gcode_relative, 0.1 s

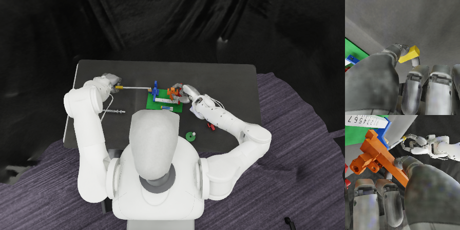R 473 -68 123, 10 86 -50, -99 13 3, 13, tips -35 -88 193, -34 -107 192, -17 -77 100, 3 -78 93, 23 -84 83. L 536 263 66, 0 -1 -100, 100 1 0, 15, tips -42 83 194, -41 106 195, -20 75 101, 1 77 96, 18 80 85. Camera -9 -42 1240, 30 -2 -95, -2 -100 1

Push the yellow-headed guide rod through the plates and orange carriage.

T1 G91 G1 X0.0 Y0.0 Z0.0 A0.0 B0.0 C0.0 S0.0
T2 G91 G1 X1.8 Y-0.6 Z-0.3 A0.0 B0.0 C-0.7 S0.0
